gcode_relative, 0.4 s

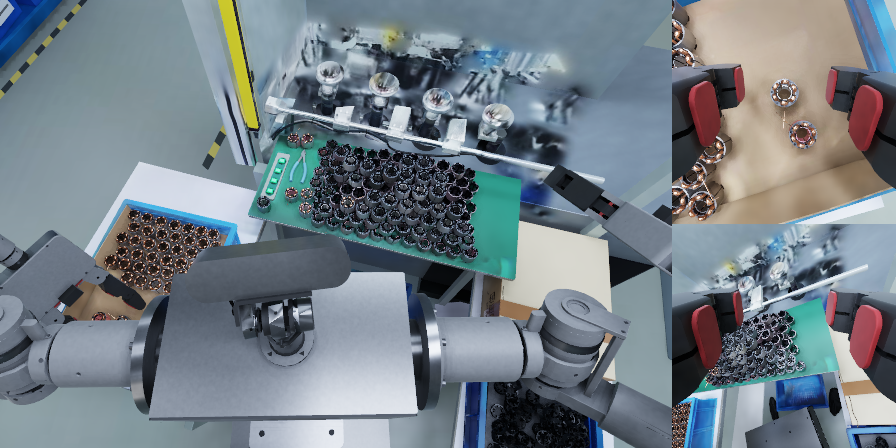R 339 -513 604, 79 -2 -61, -33 -86 -40, 106. L 219 482 166, -24 -34 -91, -80 60 -2, 106. Base. Head 7 48. Camera -23 -49 1216, 45 -3 -89, -1 -100 2

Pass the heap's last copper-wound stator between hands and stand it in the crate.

T2 G91 G1 X-1.7 Y0.4 Z48.8 A0.0 B-0.2 C-0.1 S105.8
